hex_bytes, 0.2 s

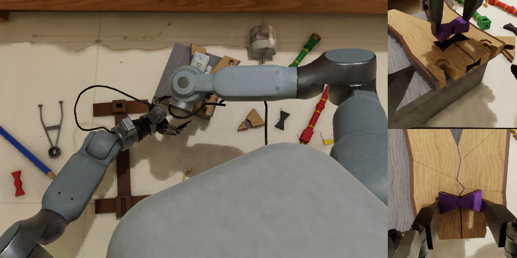R 14 1053 352, 9 96 25, 93 0 -36, 47. L -35 1067 305, 77 39 50, 55 -2 -83, 101. Camera 1203, 0 98 22, 100 0 0

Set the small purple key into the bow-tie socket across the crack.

7FB7FF8387FD82F804FC8800800800800800800011
